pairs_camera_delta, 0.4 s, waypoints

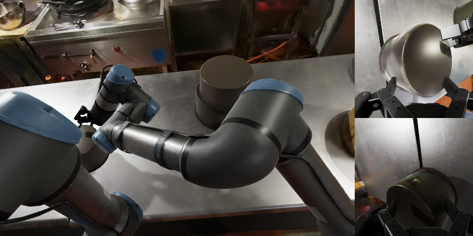R -331 56 867, -53 61 58, 85 41 34, 88. L -404 118 823, 67 29 68, 74 -34 -58, 88. Camera 827, -10 -62 -78

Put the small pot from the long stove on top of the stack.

R: position x=+9 y=-13 z=-12 rotation rx=-0.2 ry=-1.1 rz=+0.0 | L: position x=+16 y=-15 z=-6 rotation rx=+0.1 ry=+0.1 rz=-0.3
